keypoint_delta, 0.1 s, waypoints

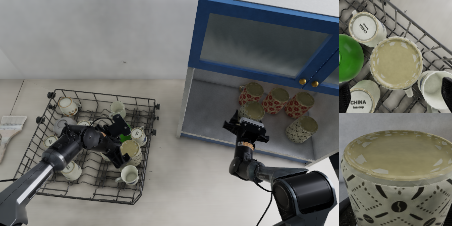R 324 692 411, 31 15 94, 94 8 -32, 81. L -139 713 288, 30 92 24, 60 1 -80, 99. Camera 871, 4 85 52, 100 -4 0

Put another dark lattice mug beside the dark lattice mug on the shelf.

R532508505602507482542502443 L499500500503501495497502502
